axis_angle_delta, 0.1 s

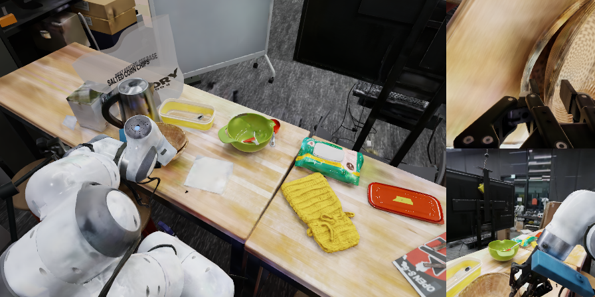R 202 451 63, 28 41 -87, 49 71 50, 31. Camera -95 -254 860, 45 52 -73, 75 -66 0

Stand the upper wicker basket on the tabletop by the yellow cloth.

position: -0.1 0.2 -0.2; rotation: -0.13 -0.12 0.98 0.6; gripper: 3.0
